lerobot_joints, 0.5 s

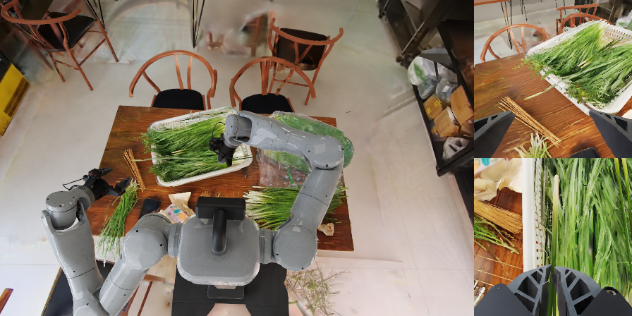R joints -166 64 160 -94 53 36 52, 390 42 170, -9 34 -94, 97 26 0, 6. L joints 139 -60 -168 -128 -28 46 -69, 259 416 252, 76 -28 -59, -37 -93 -3, 79. Camera -148 -41 1213, 47 1 -88, 6 -100 2
{"right_j1.pos": -165.7, "right_j2.pos": 64.3, "right_j3.pos": 160.2, "right_j4.pos": -93.6, "right_j5.pos": 53.2, "right_j6.pos": 35.7, "right_j7.pos": 51.6, "right_grip.pos": 8, "left_j1.pos": 139.4, "left_j2.pos": -59.8, "left_j3.pos": -167.8, "left_j4.pos": -128.2, "left_j5.pos": -28.5, "left_j6.pos": 45.8, "left_j7.pos": -68.8, "left_grip.pos": 100}

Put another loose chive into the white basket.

{"right_j1.pos": -168.5, "right_j2.pos": 91.2, "right_j3.pos": 154.1, "right_j4.pos": -58.7, "right_j5.pos": 56.8, "right_j6.pos": 23.5, "right_j7.pos": 60.3, "right_grip.pos": 6, "left_j1.pos": 139.4, "left_j2.pos": -59.8, "left_j3.pos": -167.8, "left_j4.pos": -128.2, "left_j5.pos": -28.5, "left_j6.pos": 45.8, "left_j7.pos": -68.8, "left_grip.pos": 100}
